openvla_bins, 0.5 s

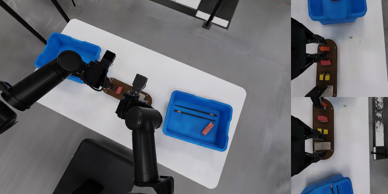R -32 12 789, 16 -8 98, 90 41 -11, 47. L -207 -61 807, -1 11 99, 90 44 -4, 34. Camera 820, -1 -24 -97

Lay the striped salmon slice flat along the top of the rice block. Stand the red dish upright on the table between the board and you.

151 128 85 129 129 136 120 112 110 100 129 129 160 87
